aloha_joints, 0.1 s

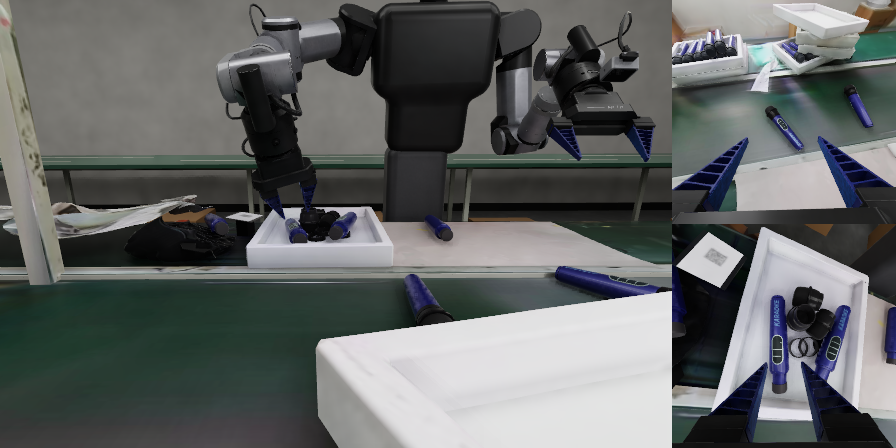R joints -66 -53 66 -46 -97 96 77, 333 -340 95, -50 9 -86, -26 93 25, 51. L joints -8 8 8 -137 14 84 91, 438 228 219, 79 -10 -60, -12 -99 1, 103. Camera 1073 -229 262, -97 -3 -26, -3 100 0
[-0.139, 0.142, 0.133, -2.390, 0.236, 1.470, 1.596, 1.00, -1.160, -0.921, 1.155, -0.798, -1.690, 1.676, 1.344, 0.49]

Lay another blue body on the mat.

[-0.139, 0.142, 0.133, -2.390, 0.236, 1.470, 1.596, 1.00, -1.192, -0.901, 1.226, -0.716, -1.725, 1.667, 1.284, 0.49]
